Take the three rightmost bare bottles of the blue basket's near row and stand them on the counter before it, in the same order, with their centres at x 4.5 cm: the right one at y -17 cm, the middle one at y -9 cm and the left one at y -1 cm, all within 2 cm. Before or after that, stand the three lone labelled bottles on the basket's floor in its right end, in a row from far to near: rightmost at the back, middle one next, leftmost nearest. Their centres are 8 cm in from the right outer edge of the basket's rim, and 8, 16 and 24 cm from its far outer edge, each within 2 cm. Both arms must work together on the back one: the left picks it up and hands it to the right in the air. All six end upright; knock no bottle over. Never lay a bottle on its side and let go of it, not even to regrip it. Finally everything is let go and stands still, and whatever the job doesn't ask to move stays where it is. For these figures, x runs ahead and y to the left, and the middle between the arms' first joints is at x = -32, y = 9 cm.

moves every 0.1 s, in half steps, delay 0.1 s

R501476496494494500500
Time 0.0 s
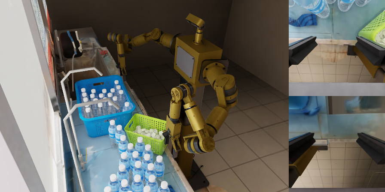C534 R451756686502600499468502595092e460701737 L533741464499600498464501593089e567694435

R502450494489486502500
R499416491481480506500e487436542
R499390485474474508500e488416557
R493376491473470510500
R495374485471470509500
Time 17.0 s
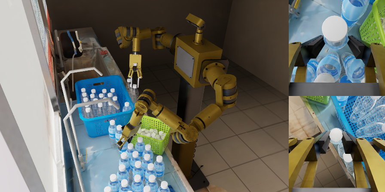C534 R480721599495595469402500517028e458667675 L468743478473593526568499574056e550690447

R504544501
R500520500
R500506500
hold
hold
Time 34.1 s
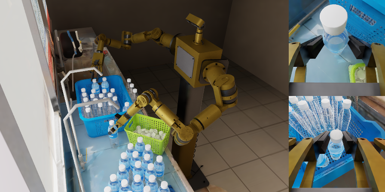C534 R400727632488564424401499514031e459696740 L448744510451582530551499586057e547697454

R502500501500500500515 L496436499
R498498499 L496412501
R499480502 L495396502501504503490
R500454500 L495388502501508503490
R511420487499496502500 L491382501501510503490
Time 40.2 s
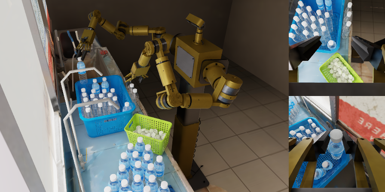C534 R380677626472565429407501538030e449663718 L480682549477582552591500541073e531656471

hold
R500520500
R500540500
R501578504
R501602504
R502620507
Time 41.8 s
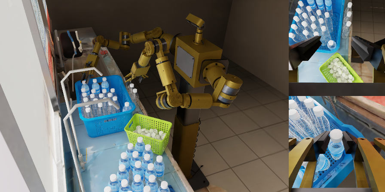C534 R381727627471564429407501538030e456694732 L480682549477582552591500541073e531656471

hold
R499502502502500501525
R502500501502500501525
R502498501500500500519
hold
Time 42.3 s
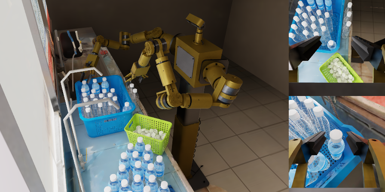C534 R381727627471564429407500538052e456694732 L480682549477582552591500541073e531656471

R502476505
R504452512
R509420529
R515400546
R513414547
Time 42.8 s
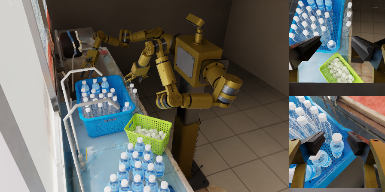C534 R384713632472565429407501538053e455688735 L480682549477582552591500541073e531656471

R509438539
R503470522
R499492508
R500500500
hold
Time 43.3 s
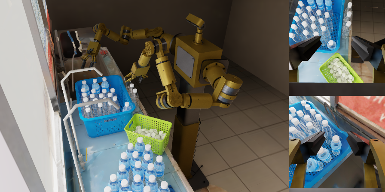C534 R385705637471564429407500538053e455683738 L480682549477582552591500541073e531656471

hold
hold
hold
hold
hold
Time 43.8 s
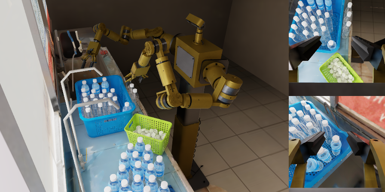C534 R385705637471564429407500538053e455683738 L480682549477582552591500541073e531656471

hold
hold
hold
hold
hold
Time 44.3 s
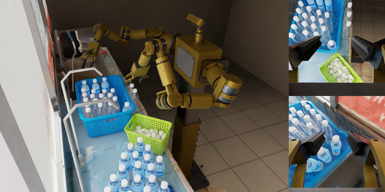C534 R385705637471564429407500538053e455683738 L480682549477582552591500541073e531656471

done
